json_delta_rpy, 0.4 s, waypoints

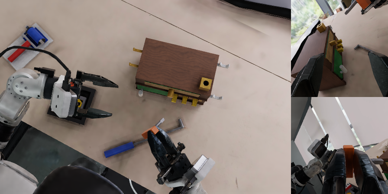R 203 -14 179, 42 80 43, 87 -21 -45, 13. L 220 103 144, 34 -92 -19, -86 -23 -45, 57. Camera 146 -27 832, 17 10 -98, 50 -87 0

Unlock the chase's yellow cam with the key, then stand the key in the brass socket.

{"right": {"position": {"x": -0.1, "y": 0.0, "z": -0.2}, "rotation": {"roll": 0.1, "pitch": 0.1, "yaw": 0.1}, "grip": 0.00}, "left": {"position": {"x": -3.9, "y": -18.4, "z": 15.9}, "rotation": {"roll": 6.3, "pitch": -12.6, "yaw": -13.8}, "grip": 0.69}}
